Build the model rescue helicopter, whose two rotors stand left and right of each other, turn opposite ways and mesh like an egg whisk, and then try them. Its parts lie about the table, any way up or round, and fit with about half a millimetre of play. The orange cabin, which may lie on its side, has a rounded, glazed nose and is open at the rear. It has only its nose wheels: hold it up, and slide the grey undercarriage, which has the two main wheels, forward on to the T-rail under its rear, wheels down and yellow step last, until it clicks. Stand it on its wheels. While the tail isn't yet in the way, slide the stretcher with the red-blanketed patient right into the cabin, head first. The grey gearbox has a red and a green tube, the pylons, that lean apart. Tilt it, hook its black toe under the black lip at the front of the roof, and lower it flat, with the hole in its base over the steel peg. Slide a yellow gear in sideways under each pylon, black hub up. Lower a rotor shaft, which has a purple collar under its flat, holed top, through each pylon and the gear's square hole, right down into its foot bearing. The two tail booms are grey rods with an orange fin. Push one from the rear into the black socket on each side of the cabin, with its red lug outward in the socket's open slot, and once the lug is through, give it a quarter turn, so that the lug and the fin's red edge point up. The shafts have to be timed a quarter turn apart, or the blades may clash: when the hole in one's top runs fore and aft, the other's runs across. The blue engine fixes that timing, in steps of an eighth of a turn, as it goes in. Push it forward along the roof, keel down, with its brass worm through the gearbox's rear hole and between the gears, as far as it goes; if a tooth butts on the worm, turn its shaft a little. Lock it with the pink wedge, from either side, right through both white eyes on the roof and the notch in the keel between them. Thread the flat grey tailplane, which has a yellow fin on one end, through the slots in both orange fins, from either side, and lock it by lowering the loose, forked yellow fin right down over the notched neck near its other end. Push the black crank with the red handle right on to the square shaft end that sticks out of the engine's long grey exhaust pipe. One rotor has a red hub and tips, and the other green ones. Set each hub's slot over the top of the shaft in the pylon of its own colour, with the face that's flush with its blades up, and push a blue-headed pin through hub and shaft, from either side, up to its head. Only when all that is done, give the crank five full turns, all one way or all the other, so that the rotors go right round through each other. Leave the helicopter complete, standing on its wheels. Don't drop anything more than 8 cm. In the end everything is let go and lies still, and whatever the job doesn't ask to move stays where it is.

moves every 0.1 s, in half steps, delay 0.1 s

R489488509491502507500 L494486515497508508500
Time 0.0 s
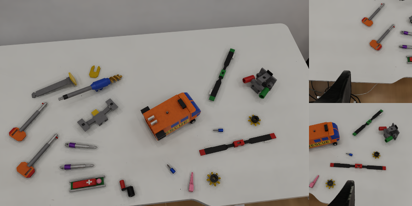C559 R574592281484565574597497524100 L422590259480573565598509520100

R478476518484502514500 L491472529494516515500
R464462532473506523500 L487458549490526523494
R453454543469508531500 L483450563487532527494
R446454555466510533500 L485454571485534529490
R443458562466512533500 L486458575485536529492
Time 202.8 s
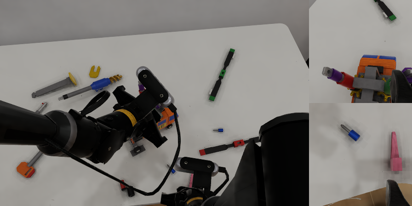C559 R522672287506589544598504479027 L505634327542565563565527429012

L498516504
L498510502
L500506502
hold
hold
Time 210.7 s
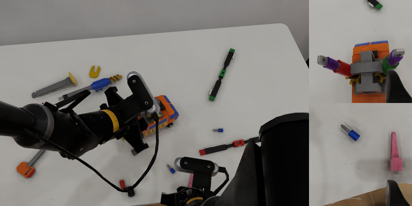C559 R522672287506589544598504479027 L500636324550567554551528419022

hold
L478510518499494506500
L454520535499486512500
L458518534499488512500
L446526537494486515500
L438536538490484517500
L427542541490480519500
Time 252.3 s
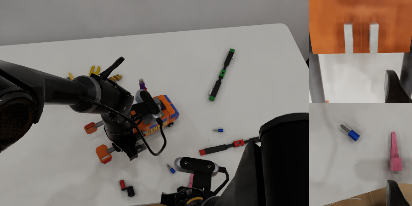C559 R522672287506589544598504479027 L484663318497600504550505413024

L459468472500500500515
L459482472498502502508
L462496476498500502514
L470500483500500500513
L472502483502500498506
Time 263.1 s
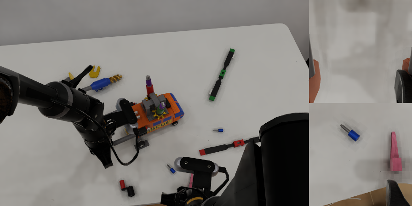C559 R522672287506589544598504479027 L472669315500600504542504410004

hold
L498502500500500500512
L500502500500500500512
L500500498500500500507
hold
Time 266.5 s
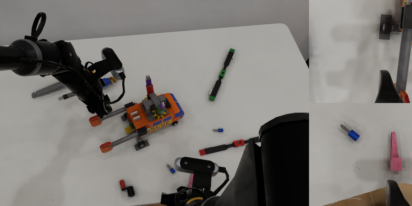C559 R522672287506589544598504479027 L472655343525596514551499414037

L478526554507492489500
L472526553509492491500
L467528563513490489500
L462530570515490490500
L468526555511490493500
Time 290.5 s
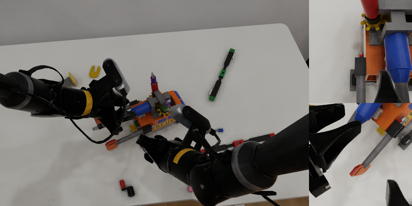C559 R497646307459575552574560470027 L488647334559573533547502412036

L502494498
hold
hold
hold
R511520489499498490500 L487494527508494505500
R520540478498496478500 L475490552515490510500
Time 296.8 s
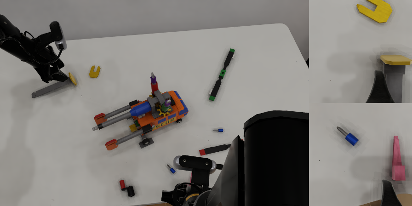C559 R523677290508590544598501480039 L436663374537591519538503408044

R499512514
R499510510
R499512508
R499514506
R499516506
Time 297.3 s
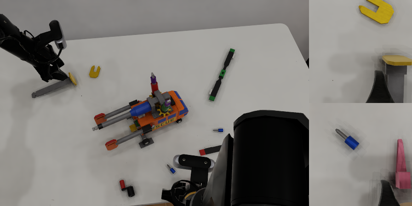C559 R523680291508590544598501480039 L436663375537591519538504408044

R497516508
R497510508
R499504508
R499500508
R499500508
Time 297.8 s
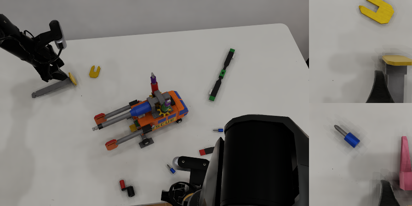C559 R522682291508590544598501480039 L436663374537591519538504408044

R501500508
R501500506
R501498506
R502498504
R502498504
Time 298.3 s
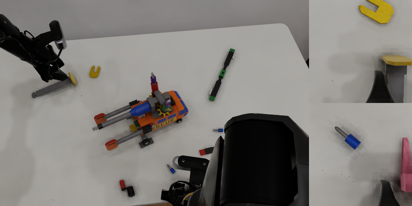C559 R522682291507590544598502480039 L436663374537591519538504408044

hold
hold
hold
R500500500500500500461
R500500500500500500461
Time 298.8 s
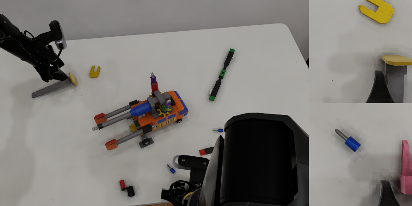C559 R522682292507589544598502480024 L436663374537591519538504408044

R500500500500500500477
R500500500500500500491
R500500500500500500491
R500500500500500500491
R500484498
R500466498
R498450498
R504444498
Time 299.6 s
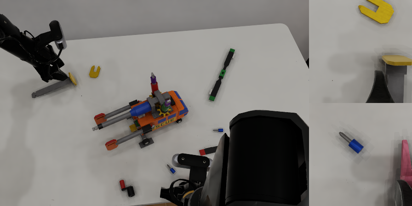C559 R521677292506589545598503480010 L436663374537591519538504408044

R506460497
R505480494
R505492494
R504496496
R502496496
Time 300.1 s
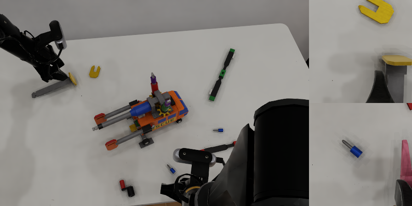C559 R522674292507589545598503479010 L436663374537591519538504408044

R502496496
R500496496
R500498496
hold
hold
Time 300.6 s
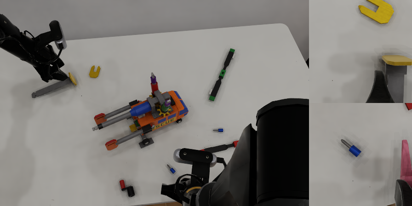C559 R522673292507589545598503480010 L436663374537591519538504408044

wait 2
R480490500497496508491
R460482502496492518491
R436480497491484527491
R418480493489480533491
R436488493489484525491
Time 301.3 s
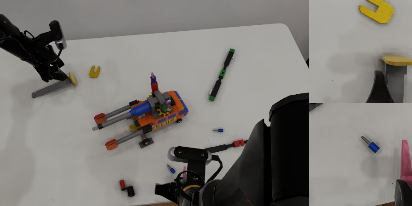C559 R512669291491591542598515488010 L436663374537591519538504408044

R437488485486482523491
R430484481483476526491
R422480474479470528491
R421476470477468526491
R435476469476464516491
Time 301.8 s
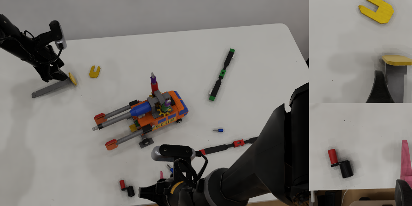C559 R501666286472592529596529501010 L436663374537591519538504408044

R449476471477462510491
R477478492484460496491
R499482510492460485491
R516486544502464482491
R512492539503476486491
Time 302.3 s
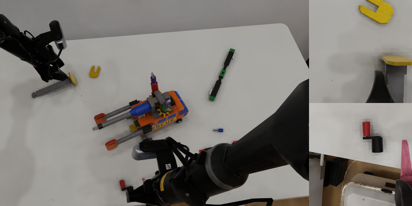C559 R496663284469594511593529522010 L436663374537591519538504408044

R505494527509488489491
R507494531512492485491
R507492533516496486491
R508492541517496488491
R509488565526496487491
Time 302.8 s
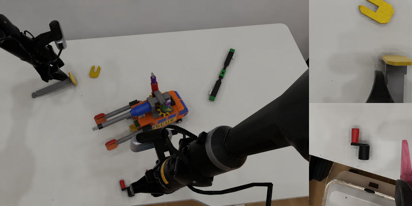C559 R499662289475596513593520530010 L436663374537591519538504408044

R507484585530494487491
R507484591530496487491
R506486595529498489491
R503490589527498491491
R502494579525500495491
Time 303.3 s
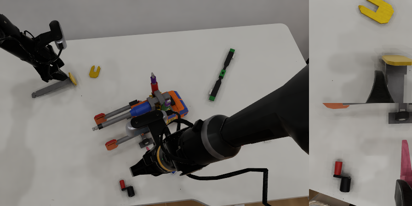C559 R499659306479593530592508538010 L436663374537591519538504408044

R503498569521500494491
R502498555517502496491
R499502546513502495491
R498506540508502497491
R498508538506502497491
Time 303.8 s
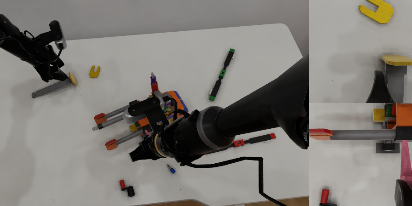C559 R498659313480591536592505540010 L436663374537591519538504408044

R498508536506502497491
R497506532506502497491
R497506532506502497491
R499506532506502497491
R503506526504502496491
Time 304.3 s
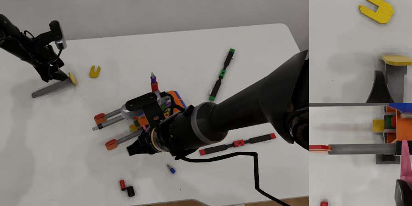C559 R497660316479590537592505539010 L436663374537591519538504408044

R506504521
R504504519
R504502517
R504502517
R505502515
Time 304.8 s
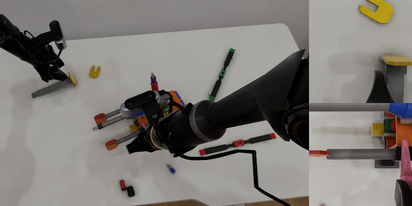C559 R497661317480590538592504540010 L436663374537591519538504408044

R505502513
R503502506
R502502504
hold
hold
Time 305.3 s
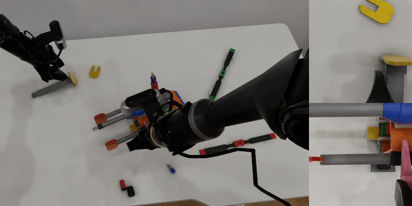C559 R497661319481590539592502539010 L436663374537591519538504408044

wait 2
R499500506
R497502510
R497502510
R495504510
R495504512
R495502508
R498502504
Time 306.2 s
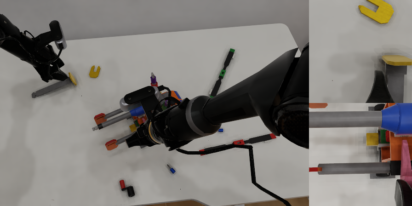C559 R496662322481590539592502538010 L436663374537591519538504408044

hold
hold
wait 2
R497500506
R493500511
R492500515
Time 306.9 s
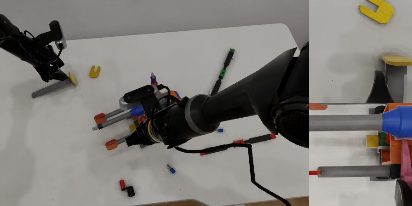C559 R496662323481590539592503539010 L436663374537591519538504408044

R492500515
R492500515
R492500517
R497500512
R497500510
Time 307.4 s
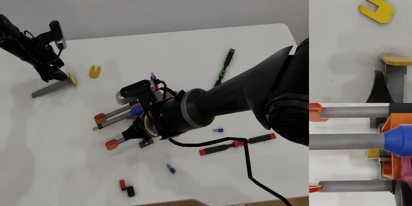C559 R494662326481590539592503539010 L436663374537591519538504408044

R495500512
R495500510
R495500510
R495500512
R495500510
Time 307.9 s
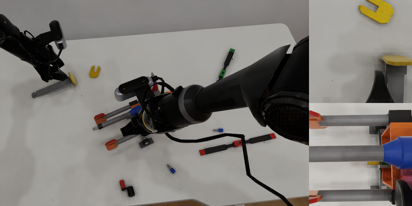C559 R493662328481590539592502539010 L436663374537591519538504408044

R497502506
R498502502
hold
hold
R498500502502500502514
R500500502502500502510
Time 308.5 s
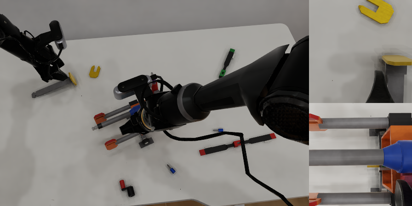C559 R493662329482590539592502539012 L436663374537591519538504408044

R500500502500500502507
hold
hold
hold
R501486490
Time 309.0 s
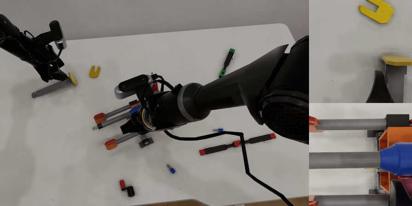C559 R493662329482590540592502538020 L436663374537591519538504408044

R502472482
R504460478
R504452478
R502466482
R501482488
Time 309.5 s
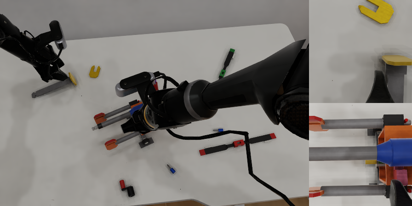C559 R494656327480590539593504538020 L436663374537591519538504408044

R503492492
R503494492
R503494492
R501494494
R500494496
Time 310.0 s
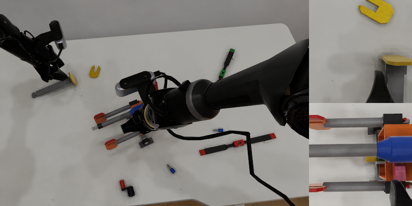C559 R494656326481590539592503538020 L436663374537591519538504408044

R500496498
hold
hold
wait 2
L508516501
L516530502
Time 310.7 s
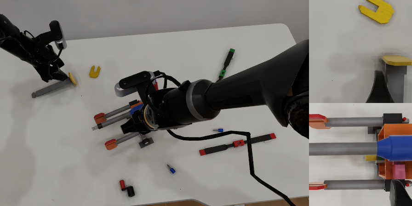C559 R494655326481590539592503538020 L436663374537591519538504408044

L518532504
L515530506
L511524511
L507520513
L505518513
